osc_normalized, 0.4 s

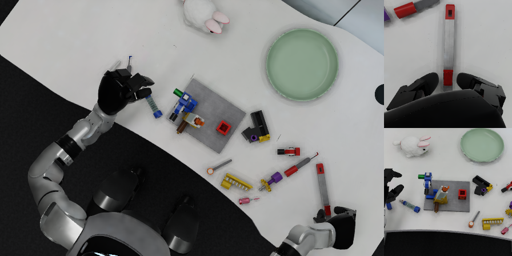R 314 -404 36, 27 23 -94, 64 -77 -1, 26, tips -10 58 134, -11 93 132, -47 33 64. L 359 165 149, 72 -55 -41, 48 -3 88, 29, tips 6 62 125, 8 99 131, 44 39 55. Camera 242 -26 1392, 6 4 -100, 50 -87 0

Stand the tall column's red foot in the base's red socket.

[0.002, 0.005, 0.011, -0.006, -0.007, 0.006, 0.54, 0.000, 0.000, 0.000, 0.000, 0.000, 0.000, 0.000, 0.000, 0.000, 0.000, 0.000, 0.000, 0.000, 0.000, 0.000, 0.30, 0.000, 0.000, 0.000, 0.000, 0.000, 0.000, 0.000, 0.000, 0.000]
